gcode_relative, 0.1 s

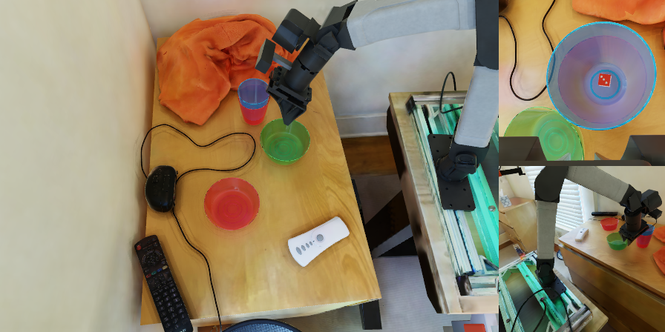R 385 -103 53, 45 19 -87, -11 -96 -27, 28. Camera 456 365 694, 3 -46 -89, -100 -6 0

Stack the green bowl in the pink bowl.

G91 G1 X-0.5 Y-0.7 Z0.0 A-0.2 B0.1 C0.0 S0.0
